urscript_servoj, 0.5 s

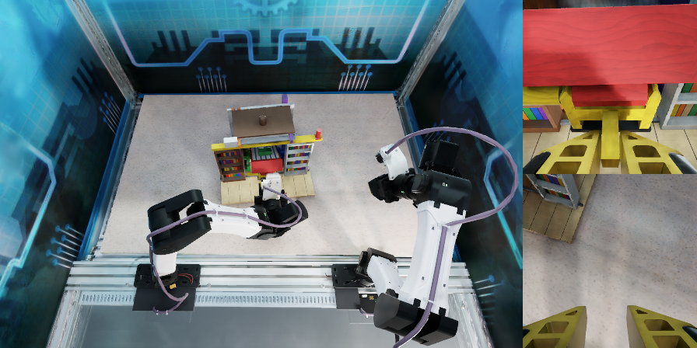R joints -20 54 68 -78 -23 -38, 200 -305 252, 52 24 -82, 42 -91 0, 23. L joints -71 109 57 -1 -69 -50, 274 -9 106, 95 10 -29, 10 -99 -2, 10. Camera -152 -7 942, 48 2 -88, 0 -100 -2
servoj([-0.3439, 0.9402, 1.1893, -1.3543, -0.4078, -0.6603]) # right
rq_move(192) # right
servoj([-1.2335, 1.9083, 0.9902, -0.0173, -1.2015, -0.8778]) # left
rq_move(228) # left

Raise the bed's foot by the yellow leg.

rq_move(191) # right
servoj([-1.2057, 1.8845, 0.9722, 0.0774, -1.2147, -0.7820]) # left
rq_move(233) # left
